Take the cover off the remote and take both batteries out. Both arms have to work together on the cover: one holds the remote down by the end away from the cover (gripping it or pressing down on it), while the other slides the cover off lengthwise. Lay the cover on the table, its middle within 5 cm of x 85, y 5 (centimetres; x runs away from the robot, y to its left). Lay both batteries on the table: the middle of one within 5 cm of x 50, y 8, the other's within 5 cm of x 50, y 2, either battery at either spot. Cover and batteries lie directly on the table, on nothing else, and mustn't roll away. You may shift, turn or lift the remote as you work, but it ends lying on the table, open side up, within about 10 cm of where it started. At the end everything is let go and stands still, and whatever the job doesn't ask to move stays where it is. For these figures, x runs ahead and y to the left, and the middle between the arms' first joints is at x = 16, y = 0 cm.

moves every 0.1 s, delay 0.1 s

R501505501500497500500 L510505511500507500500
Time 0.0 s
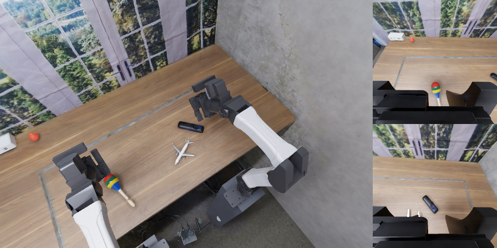C559 R516689380459570559582499558074 L412689312460568561583499556074

R502510502500494500500 L519511522500515500500
R501511501500493500500 L520512522500516500500
R502517500499491500500 L524519526499519499500
R502522498498488499500 L526527529497522498500
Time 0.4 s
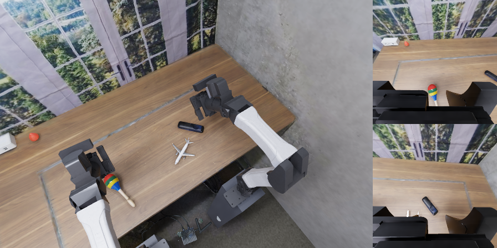C559 R516689382457568559580499560074 L416687317465565567588499547074

R502522497498489499500 L523530525496519498500
R501523497499488499500 L527535526495521497500
R500523497499487499500 L529536526495523497500
R500520497499489499500 L525532523495520497500
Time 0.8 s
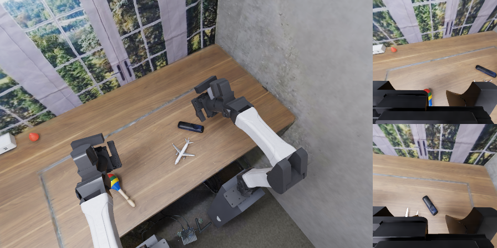C559 R517693382452568556575500566074 L423690325477564573595500531074

R501520497499488499495 L528534524495522498495
R501522498499487499495 L529534526496523498495
R502523497498489499500 L526530522496520498500
R501525497498488499500 L528531524496522498500
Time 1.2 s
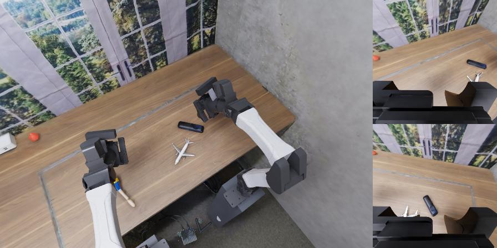C559 R518695383447567552570500572067 L430695334491565575599500511067

R500527497498486499500 L529530526497524498500
R500525497498488499500 L524524523498520499500
R501528497497488498500 L526522526499523499500
R501531497497486498500 L527519528500525499500
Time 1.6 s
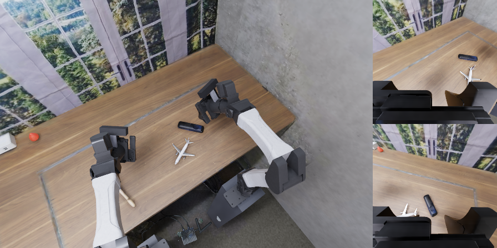C559 R519698384442566548563499578069 L437702340507568573600499492068

R502535497496485498496 L530520532501528499496
R502538497495484498500 L532524531500530499500
R502538496495484499500 L532527528499529499500
R501537496496484499500 L532527527499528499500
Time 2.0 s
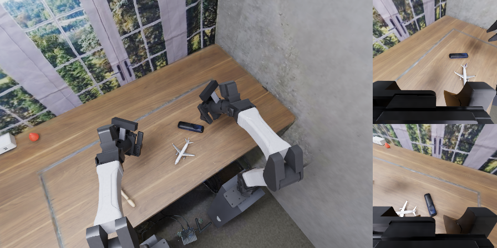C559 R520702385437566542554499584063 L444705350524567571595500468062

R502539495496485499500 L532530525498525498500
R503542495497485499500 L533533523497524498500
R504543495496486499500 L531537520496523498500
R505543495496486500500 L530538517495523498500
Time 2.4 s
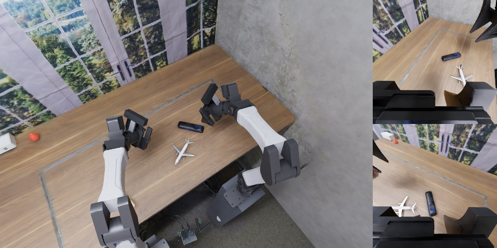C559 R521709386433566534544499590064 L452710361539565566585502447062

R504540495497486500500 L527539512494522498500
R504538494497486500500 L526539508493522498500
R503536492497487500500 L524539504492521498500
R503536492497487501500 L523538501492520498500
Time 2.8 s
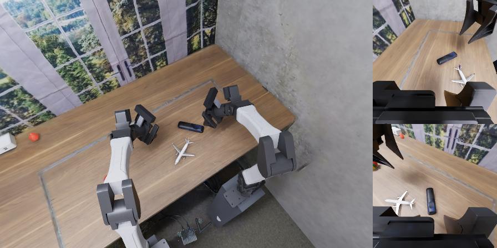C559 R523717387430566527535499594064 L458716371550564558573505432063

R502537491497488501496 L521536497491519497500
R501538492497490500500 L519535494491518497500
R498534492496492500500 L518534492491514497500
R497528492496495500500 L518534490490510497500
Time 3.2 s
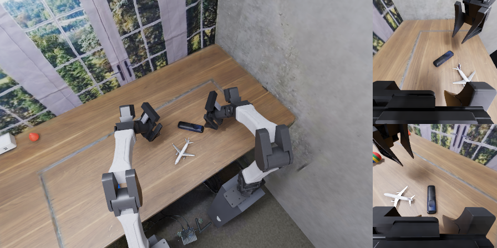C559 R523723387427565521527499596058 L462721376558564550561506421063

R497524493497496500500 L517534488490507497500
R497522492497497500500 L515531490491505497500
R497523491496497500500 L513530491491504497500
R497523490495498500500 L511529493491503497500
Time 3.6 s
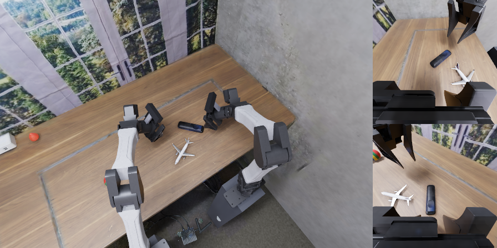C559 R523725388427565521525498597060 L465724376561565546557505418063

R497524489494498500500 L511530494492503497500
R496523488494498500500 L511529494492503497500
R497522488493498499500 L510527492492503497500
R497521487493498499500 L508524493493502497500
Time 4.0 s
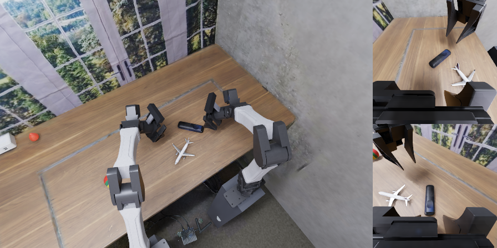C559 R523726389426564522525496597060 L467726377561565544556504417063

R498521487493498499500 L507522492493502497500
R499520487493498499500 L506521492493502497500
R499520487493498499500 L506521492493502497500
R499517488494498499500 L507521492494502497500
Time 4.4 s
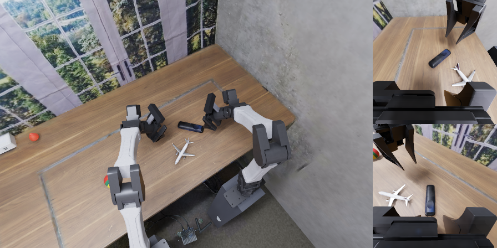C559 R522728388427565520525498597060 L467727377562565544555503417063

R499510491496499500500 L506519492494502498500
R499503496 L504514492495501498500
L503508493496501499500
L501504494
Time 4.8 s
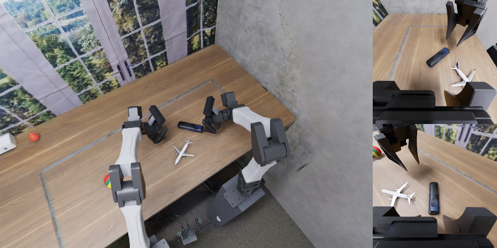C559 R522731386427566516524502597060 L469731376563566541554499416063

L500503495
L500503497
L500502498
L500502499
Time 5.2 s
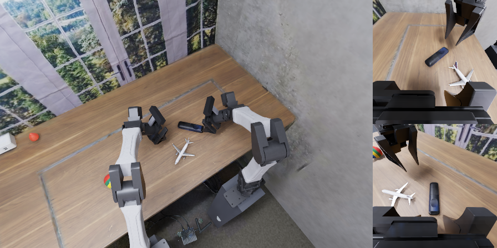C559 R522731386427566516523502597060 L469732375564566539554498416063

L500502499
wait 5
R496503502
R492506504
R488508506
R487510507
R489510509
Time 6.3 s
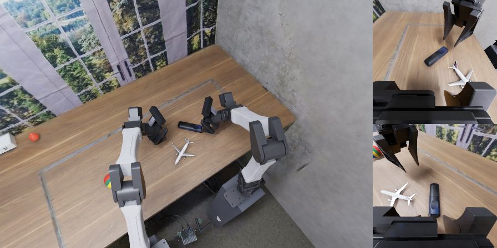C559 R519733386426565515522502598060 L469732375564566539554497416063

R490510510
R493511510
R495512509
R499513508501503498500
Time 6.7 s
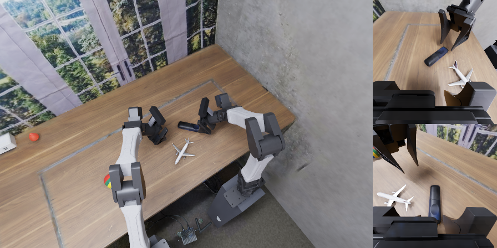C559 R516736387425565514521503598060 L469732375564566539554497416063

R501513506501503498500
R501513505501502498500
R501512505501502498500
R501511505501502498500
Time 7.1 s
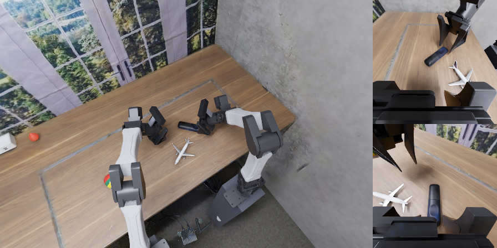C559 R515740388425565514521503598060 L469732375564566539554497416063

R501511505501502498500
R501509504500502498500
R501507504500502498500
R501504504500502498500
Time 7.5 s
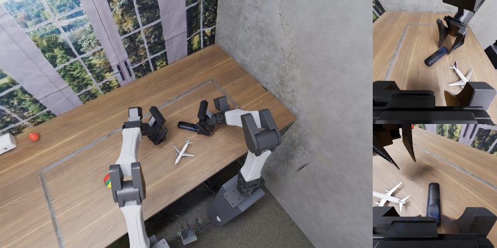C559 R515742388425564514521503598060 L469732375564566539554497416063

R501503503501502498500
R501503503500502498500
R502503503500502498500
R502503502500502498500
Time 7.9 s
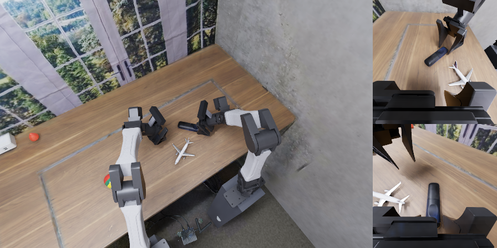C559 R515742388425565515521502598060 L469732375564566539554497416063

R501502502
R501501502
hold
hold
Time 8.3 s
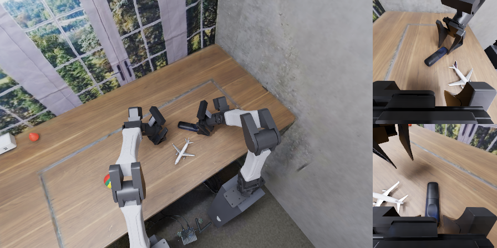C559 R515743389426566516523502597060 L469732375564566539554497416063

hold
hold
R500500500500500500493
R500500500500500500493
R500500500500500500487
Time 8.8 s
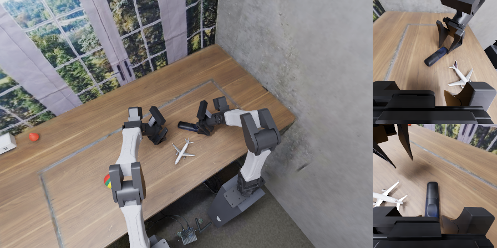C559 R516743389426566516523502597052 L469732375564566539554497416063

R500500500500500500487
R500500500500500500487
R500500500500500500487
R500500500500500500493
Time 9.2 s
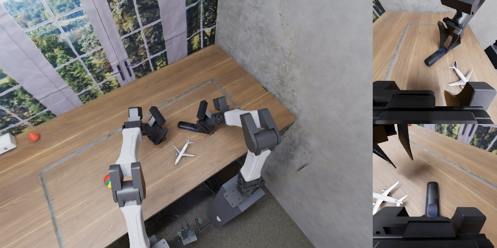C559 R516743389426566516523502597039 L469732375564566539554497416063

R500500500500500500487
R500500500500500500493
R500499500500500500493
R496498501500495500493
